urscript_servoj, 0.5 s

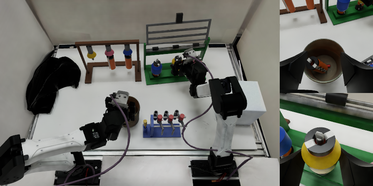R joints 9 120 57 57 -17 -2, 536 -175 104, 90 43 -9, 44 -90 1, 60. L joints -64 58 30 9 -48 -15, 239 90 189, 95 -24 -21, -24 -97 1, 68. Camera -178 14 954, 52 1 -85, 0 -100 -2
servoj([0.1545, 2.0943, 0.9973, 0.9966, -0.2990, -0.0395]) # right
rq_move(73) # right
servoj([-1.1194, 1.0148, 0.5217, 0.1599, -0.8412, -0.2631]) # left
rq_move(48) # left

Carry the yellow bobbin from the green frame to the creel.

servoj([0.1535, 1.8607, 1.1222, 0.6361, -0.2993, -0.0365]) # right
rq_move(108) # right
